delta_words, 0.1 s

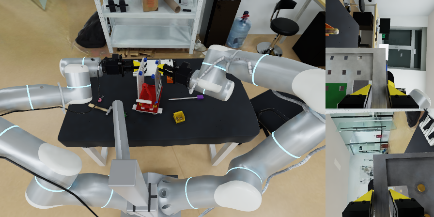R -5 669 689, -87 7 49, 4 100 -7, 19. L -120 673 706, 99 7 12, 6 -100 5, 19. Camera 965, 1 84 55, 100 -2 0

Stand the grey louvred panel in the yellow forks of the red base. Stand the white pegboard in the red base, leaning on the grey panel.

R close 19 L down 6 tipaway 0 close 19
